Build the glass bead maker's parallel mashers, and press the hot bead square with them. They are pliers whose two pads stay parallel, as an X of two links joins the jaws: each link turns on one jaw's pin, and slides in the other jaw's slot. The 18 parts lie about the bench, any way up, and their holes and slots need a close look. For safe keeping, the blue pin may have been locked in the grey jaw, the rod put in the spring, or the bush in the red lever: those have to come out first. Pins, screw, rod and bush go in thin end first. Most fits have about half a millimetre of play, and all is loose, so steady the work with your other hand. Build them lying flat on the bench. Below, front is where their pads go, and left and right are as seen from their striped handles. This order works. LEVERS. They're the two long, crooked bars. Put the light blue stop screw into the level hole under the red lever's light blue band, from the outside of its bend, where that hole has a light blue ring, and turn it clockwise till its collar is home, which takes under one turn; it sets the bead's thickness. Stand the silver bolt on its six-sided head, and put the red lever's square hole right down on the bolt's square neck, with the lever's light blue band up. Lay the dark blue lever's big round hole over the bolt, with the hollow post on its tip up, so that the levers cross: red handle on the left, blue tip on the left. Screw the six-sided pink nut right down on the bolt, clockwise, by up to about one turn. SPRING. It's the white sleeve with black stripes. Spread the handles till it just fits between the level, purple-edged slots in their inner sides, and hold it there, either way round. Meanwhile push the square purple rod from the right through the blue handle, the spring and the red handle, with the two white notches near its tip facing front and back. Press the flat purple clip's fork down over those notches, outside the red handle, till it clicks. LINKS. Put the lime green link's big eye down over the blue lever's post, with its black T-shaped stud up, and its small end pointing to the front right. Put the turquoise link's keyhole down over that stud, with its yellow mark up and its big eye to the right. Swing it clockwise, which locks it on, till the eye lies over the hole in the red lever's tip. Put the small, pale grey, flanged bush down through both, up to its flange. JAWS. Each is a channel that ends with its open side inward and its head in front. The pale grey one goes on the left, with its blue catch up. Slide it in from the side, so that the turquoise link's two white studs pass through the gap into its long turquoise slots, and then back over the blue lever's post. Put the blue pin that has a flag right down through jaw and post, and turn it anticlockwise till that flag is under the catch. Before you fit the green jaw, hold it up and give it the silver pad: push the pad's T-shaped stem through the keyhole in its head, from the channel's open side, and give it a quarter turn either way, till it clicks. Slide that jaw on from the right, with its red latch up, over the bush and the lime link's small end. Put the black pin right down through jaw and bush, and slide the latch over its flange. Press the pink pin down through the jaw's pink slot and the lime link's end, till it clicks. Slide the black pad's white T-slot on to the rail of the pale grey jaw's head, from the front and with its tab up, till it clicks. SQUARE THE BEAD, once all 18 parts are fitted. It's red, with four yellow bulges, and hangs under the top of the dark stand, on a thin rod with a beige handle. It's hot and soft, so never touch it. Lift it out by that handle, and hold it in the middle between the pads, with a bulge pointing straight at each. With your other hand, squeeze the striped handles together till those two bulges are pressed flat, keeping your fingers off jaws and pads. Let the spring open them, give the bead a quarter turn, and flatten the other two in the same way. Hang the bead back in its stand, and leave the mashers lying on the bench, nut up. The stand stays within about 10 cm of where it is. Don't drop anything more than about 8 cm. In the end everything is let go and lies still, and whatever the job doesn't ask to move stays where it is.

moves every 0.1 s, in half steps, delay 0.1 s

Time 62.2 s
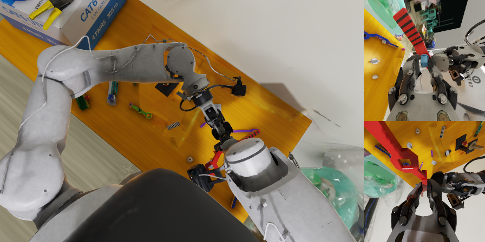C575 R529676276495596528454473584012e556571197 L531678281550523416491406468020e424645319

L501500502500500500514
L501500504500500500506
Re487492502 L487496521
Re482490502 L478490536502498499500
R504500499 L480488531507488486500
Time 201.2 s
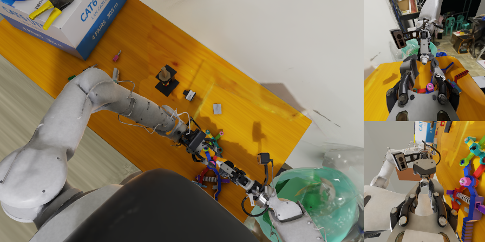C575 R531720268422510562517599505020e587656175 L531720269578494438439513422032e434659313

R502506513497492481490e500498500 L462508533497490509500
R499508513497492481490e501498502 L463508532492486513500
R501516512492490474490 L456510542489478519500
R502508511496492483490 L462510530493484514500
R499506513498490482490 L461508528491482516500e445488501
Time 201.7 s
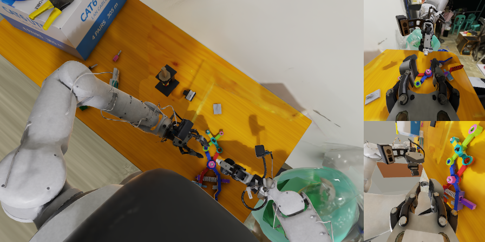C575 R532725270422530554536593500020e588654177 L520722278586501449449501414033e422655315

R502520511493488471490 L453512541487476521500
R498506511497490481490 L462508530491482516500
R498506511495490482490 L464508529493484514505
R502520511491488472490 L454510538489478519505
R498508511497490481490 L463510532491484516500
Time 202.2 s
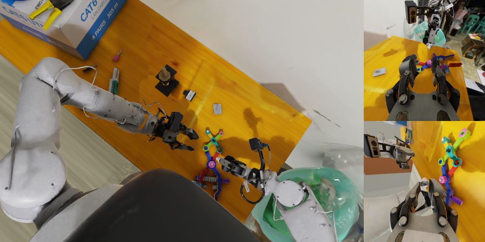C575 R533729272426549545555584498020e588651181 L511725287593511464466487407036e410651315

R498508511497490481490e499498517 L464508529490484514500
R501520509491488472490e498496526 L453510541489476519500
R496506512496492483490 L462510530493482514500
R497506514498490482490 L464506529493484514500
R503518512494488473490 L455510540487478521500
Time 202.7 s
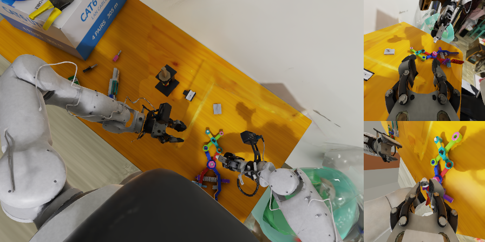C575 R534733274433565536570572499020e588648187 L501728295595522479484476404038e399646314

R498508511495490482490 L462508530492484513500e458484485
R497510509495490482490 L463506527493484514505e460484483
R503520512491488472490 L453510541487476521505
R499510510495490482490 L465506531492482513500
R501510512497490481490 L467506529494484513500
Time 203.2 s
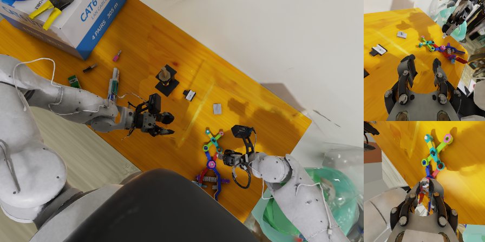C575 R535737277445579526583556502020e586646196 L491731304593536493506467406042e389640310

R507520510493488471490 L454512538489476519500
R497510509495490482490 L465506531493482514500
R499510510494490480490 L466506528493484514500
R507520510490490471490 L453510541489476519500
R496510512495490482490e484504530 L463504532492484513500
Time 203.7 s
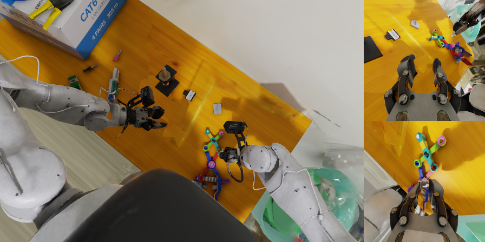C575 R536741279461591517592538506020e583643205 L481734312587549505527462412042e383635308

R499512510495490482490e481506529 L467502529492484513506
R503520512492490474490 L456508542489476519506
R495512511495490482490 L468504531494484513500
R499512510496490479490 L468502531494484513500
R511518512493488471490 L454510543489476519500
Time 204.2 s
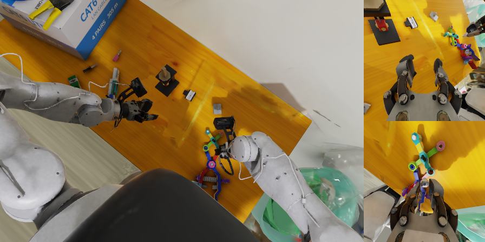C575 R537745281478597510597521512020e577643215 L471736320577562514546460421048e378631304

R498510511495490482490 L467504534493482512500
R502512511494492480490 L471502532493484512500
R508520512491488472490 L455508540489476519500
R498512511495490482490 L467502534494484513500
R498504504498496494490 L469502533494484513500
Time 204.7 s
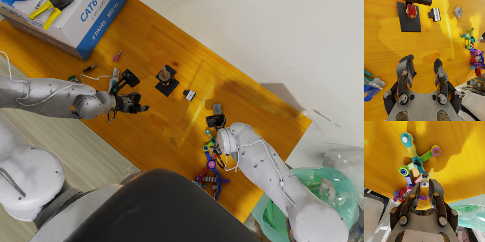C575 R538748284498600502598502520020e569642225 L460739329563575521565463434048e375628301

L454510543489476519500
L467504534493484512500
L467502534496484512500
L453510541490476521500
L467504534494484513500
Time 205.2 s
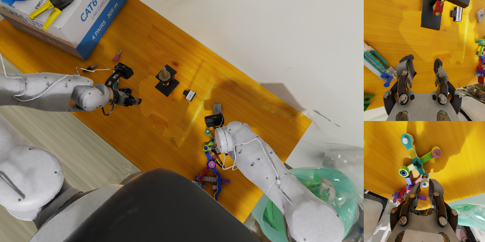C575 R538749284499600502598500521020e568642226 L450742337547585524581469449048e374626301

L470502534493484512505
L453510541489476519505
L470504537494484513500
L472504533493484512500
L456510539489476519500
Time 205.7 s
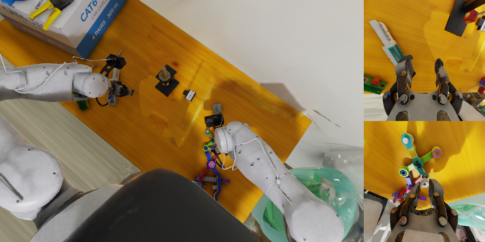C575 R538749284499600502598500521020e568642226 L440744345531592523591478466052e376627302

L470504534494484513500
L477502530495486511500
L467508529493484514500
L469506533494484513500
L483502521497490507500e505512504
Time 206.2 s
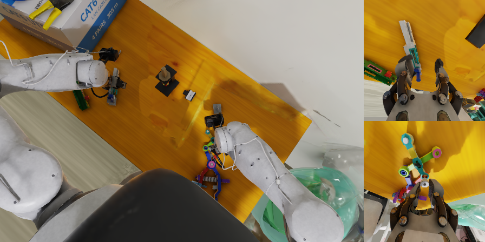C575 R538749284499600502598500521020e568642226 L431746353514597520598490482052e379628305

L486502519497492507500e504512502
L482506512496490508500
L485504513496492505500
L488502511496494505500
L489502509498494504500
